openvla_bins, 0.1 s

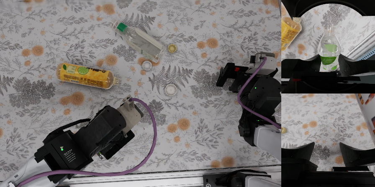R 320 -76 765, 8 -80 60, 99 11 1, 94. L -89 118 675, 32 -11 94, 65 75 -13, 56. Camera 777, 1 -19 -98

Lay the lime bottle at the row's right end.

128 128 128 128 128 128 255 144 122 132 122 123 102 134
